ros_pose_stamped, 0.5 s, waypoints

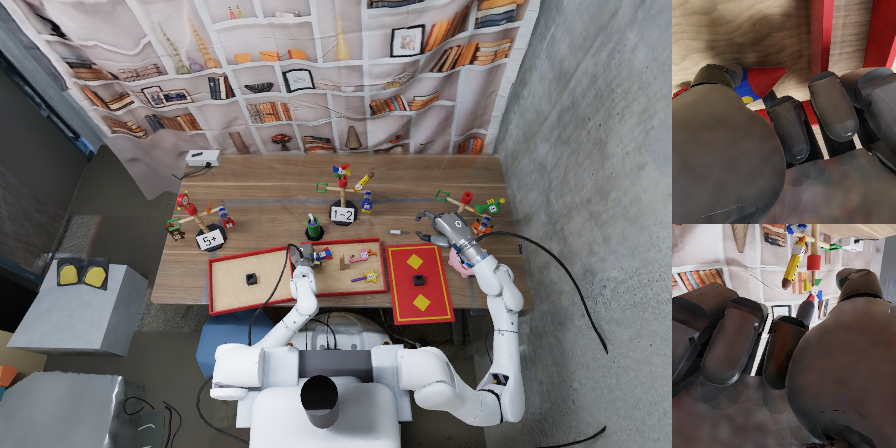R 462 -279 327, 39 65 -65, -86 1 -51, 31, tips -38 -144 234, -36 -183 233, -9 -140 134, 11 -142 126, 27 -153 114. L 484 78 19, 10 -21 -97, 84 54 -4, 24, tips -39 152 226, -39 185 227, -13 148 138, 9 151 137, 24 157 120. Camera -110 -33 1416, 47 2 -88, 0 -100 -2
right_pose: {position: {x: 0.4615, y: -0.2793, z: 0.3270}, orientation: {x: -0.702, y: 0.575, z: 0.060, w: 0.415}}
right_gripper: {position: 0.0311}
right_thumb: {thumb_x: -0.0381, thumb_y: -0.1440, thumb_z: 0.2336}
right_index: {index_x: -0.0363, index_y: -0.1830, index_z: 0.2333}
right_middle: {middle_x: -0.0087, middle_y: -0.1402, middle_z: 0.1344}
right_ring: {ring_x: 0.0111, ring_y: -0.1422, ring_z: 0.1261}
right_little: {little_x: 0.0272, little_y: -0.1526, little_z: 0.1137}
left_pose: {position: {x: 0.4840, y: 0.0780, z: 0.0189}, orientation: {x: 0.473, y: 0.873, z: -0.071, w: 0.093}}
left_gripper: {position: 0.0241}
left_thumb: {thumb_x: -0.0386, thumb_y: 0.1520, thumb_z: 0.2264}
left_index: {index_x: -0.0389, index_y: 0.1852, index_z: 0.2274}
left_middle: {middle_x: -0.0131, middle_y: 0.1485, middle_z: 0.1384}
left_ring: {ring_x: 0.0090, ring_y: 0.1505, ring_z: 0.1372}
left_little: {little_x: 0.0240, little_y: 0.1573, little_z: 0.1195}

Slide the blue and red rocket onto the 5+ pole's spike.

right_pose: {position: {x: 0.4615, y: -0.2794, z: 0.3271}, orientation: {x: -0.702, y: 0.575, z: 0.060, w: 0.415}}
right_gripper: {position: 0.0328}
right_thumb: {thumb_x: -0.0380, thumb_y: -0.1443, thumb_z: 0.2335}
right_index: {index_x: -0.0361, index_y: -0.1823, index_z: 0.2332}
left_pose: {position: {x: 0.4843, y: 0.0755, z: 0.0211}, orientation: {x: 0.476, y: 0.872, z: -0.071, w: 0.093}}
left_gripper: {position: 0.0000}
